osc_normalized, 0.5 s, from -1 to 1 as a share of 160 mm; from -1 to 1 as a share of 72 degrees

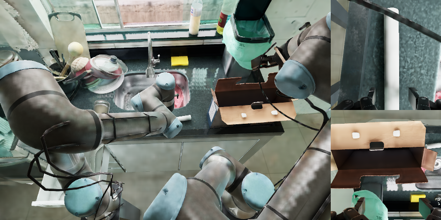R 369 -351 419, 48 1 -88, 0 100 1, 88. L 391 3 34, 0 0 -100, 99 13 0, 57. Camera -101 5 917, 53 0 -85, -3 -100 -2

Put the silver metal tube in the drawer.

[0.000, 0.000, 0.000, 0.000, 0.000, 0.000, -1.00, -0.001, 0.001, -0.068, 0.000, 0.000, 0.000, -0.32]
